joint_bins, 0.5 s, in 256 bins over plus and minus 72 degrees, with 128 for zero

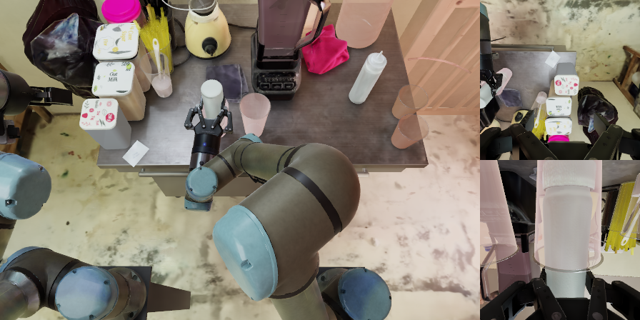R joints 128 -63 117 -68 134 171, 529 48 190, 98 -11 17, 11 99 0, 58. L joints 73 -127 113 -104 -83 -15, 372 368 424, 47 0 -88, -1 100 -1, 88. Camera -21 -42 1016, 40 1 -92, 0 -100 -1

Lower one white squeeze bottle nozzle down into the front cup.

128 128 128 127 128 128 255 128 128 128 128 128 128 255
